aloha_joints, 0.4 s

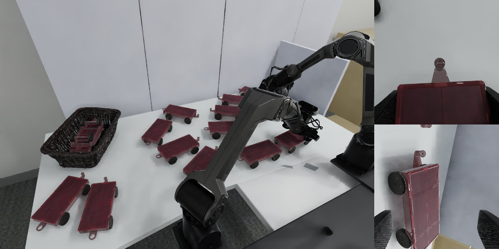R joints 25 113 -60 -67 67 47, 375 -336 112, 34 -76 -55, 19 -52 83, 80. L joints -69 143 -105 -36 16 49, 193 -285 37, 8 -70 -71, -99 -11 -1, 75. Camera -229 435 569, 74 -33 -58, -41 -91 0
[-1.200, 2.490, -1.829, -0.625, 0.276, 0.863, 0.75, 0.445, 1.976, -1.043, -1.170, 1.172, 0.822, 0.81]

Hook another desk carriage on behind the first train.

[-1.200, 2.490, -1.829, -0.625, 0.276, 0.863, 0.62, 0.276, 1.970, -1.204, -0.867, 1.184, 0.410, 0.94]
